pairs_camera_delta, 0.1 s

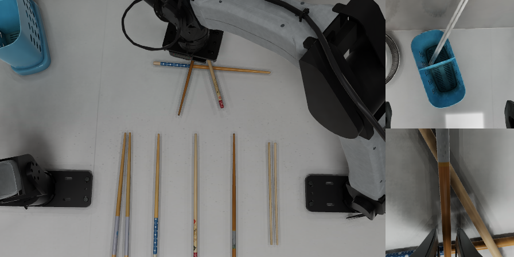R 2 -152 731, 1 15 99, 97 24 -5, 17. L -338 -207 464, 3 -28 96, 100 4 -2, 98. Camera 712, -1 -18 -98

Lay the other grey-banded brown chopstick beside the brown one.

R: position x=+0 y=+0 z=+0 rotation rx=-0.1 ry=+0.0 rz=-0.1 grip=-4 | L: position x=+0 y=+0 z=+0
